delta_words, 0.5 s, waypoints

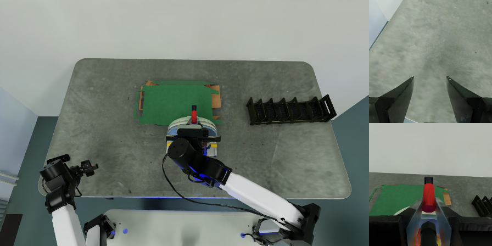R 41 639 321, 6 33 94, 100 -5 -4, 18. L -394 820 214, -21 77 60, 94 0 34, 48. Camera 959, 1 90 44, 100 -2 0

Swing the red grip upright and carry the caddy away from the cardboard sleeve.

R right 87 up 19 near 17 tipaway 2 cw 5 tipleft 1 close 18 L right 0 open 1
